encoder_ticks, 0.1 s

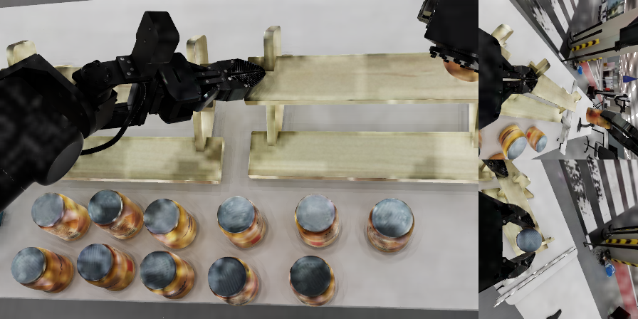R joints -38 -53 30 -102 -123 37 -84, 524 -350 290, 44 -23 -87, -46 -89 1, 64. L joints -43 19 -55 -70 24 22 -27, 561 -64 151, 38 -75 -55, -89 -45 0, 0. Camera 158 -192 853, 35 19 -92, 4 -98 -19
1617,1447,2384,884,652,2464,1089,64,1563,2265,1427,1249,2326,2297,1743,0

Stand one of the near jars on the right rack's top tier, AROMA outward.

1582,1512,2410,961,707,2425,1084,52,1560,2270,1411,1254,2334,2300,1747,0
